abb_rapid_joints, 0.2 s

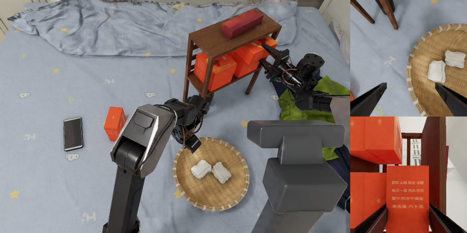R joints 11 122 -94 -46 21 -94, 616 -161 319, 86 51 1, -1 0 100, 49. L joints -34 113 -89 43 12 14, 349 130 133, 11 -5 -99, -70 -71 -4, 80. Camera 0 194 876, 53 -4 -85, -4 -100 2
T_ROB_R: MoveAbsJ [11.5,121.6,-93.6,-46.4,20.7,-93.5], vmax, fine, tool0;
T_ROB_R: g_MoveTo 48.9;
T_ROB_L: MoveAbsJ [-33.7,112.9,-89.3,43.2,11.9,14.3], vmax, fine, tool0;
T_ROB_L: g_MoveTo 80.1;

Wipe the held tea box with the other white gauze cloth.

T_ROB_R: MoveAbsJ [11.7,122.2,-93.7,-47.0,20.3,-93.6], vmax, fine, tool0;
T_ROB_R: g_MoveTo 11.4;
T_ROB_L: MoveAbsJ [-28.7,110.6,-88.5,41.7,9.8,15.1], vmax, fine, tool0;
T_ROB_L: g_MoveTo 80.8;
